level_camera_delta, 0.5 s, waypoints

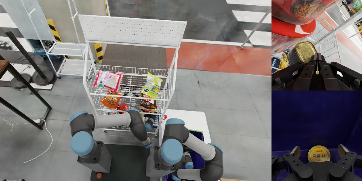R 574 1631 424, 13 54 83, 99 0 -16, 85. L 265 1489 729, 42 43 80, 72 -69 0, 1. Camera 1943, 2 82 57, 100 -3 0

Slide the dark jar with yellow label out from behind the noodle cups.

R500500500500500500501 L486502467500532501499
